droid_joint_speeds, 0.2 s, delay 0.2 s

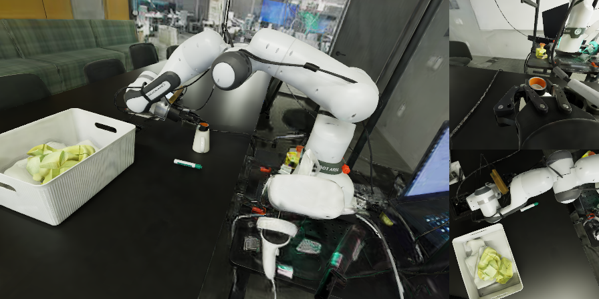R joints -5 75 -7 -51 -21 59 -26, 464 -195 126, -92 -23 -30, -25 97 1, 48. Camera 170 660 575, 18 -83 -53, -95 -29 14

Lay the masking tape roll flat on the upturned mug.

[-0.01, 0.00, 0.03, 0.01, -0.02, -0.01, 0.00, 0.91]
